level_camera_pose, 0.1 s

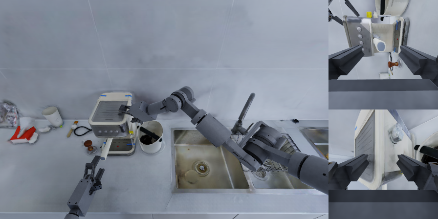R -190 565 558, -64 63 44, 70 71 1, 63. L -296 676 364, 8 17 98, -1 99 -17, 74. Base. Camera 988, 0 68 73, 100 0 0
R452641389436563544570571501063 L426669341508517598499599483074 B500500500

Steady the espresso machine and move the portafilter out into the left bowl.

R452641389436563544570571501059
